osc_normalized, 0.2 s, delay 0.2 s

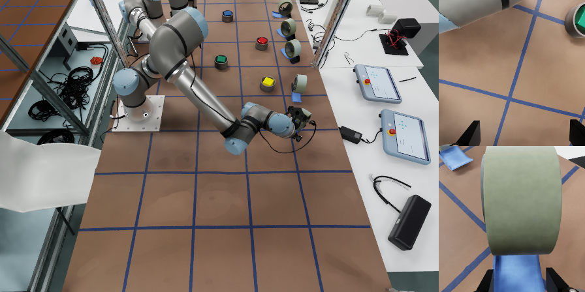R 763 -554 76, 40 41 -82, 71 -70 0, 54. L 291 -185 257, 11 -1 -99, 95 30 11, 88. Camera 430 -1154 989, -1 50 -86, 100 0 -1

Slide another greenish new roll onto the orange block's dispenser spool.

[0.111, -0.025, -0.023, 0.019, -0.013, -0.051, 0.70, 0.000, 0.000, 0.000, 0.000, 0.000, 0.000, -0.99]
